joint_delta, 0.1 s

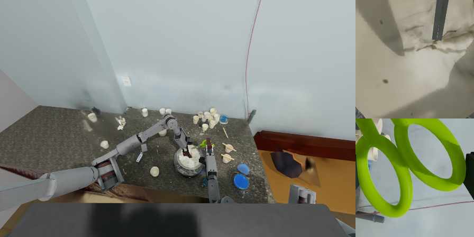R joints 121 -73 -165 -121 -44 96 -29, 477 -171 290, 98 -12 -18, 20 16 97, 66. L joints -120 -100 148 -82 -39 85 33, 495 -84 167, -11 -44 -89, -99 13 6, 69. Torso joints 612. Base. Camera 115 1 878, 69 0 -73, 0 -100 0

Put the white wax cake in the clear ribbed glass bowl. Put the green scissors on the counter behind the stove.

R476530501507482404506459 L500500500500500500500458 B500500500
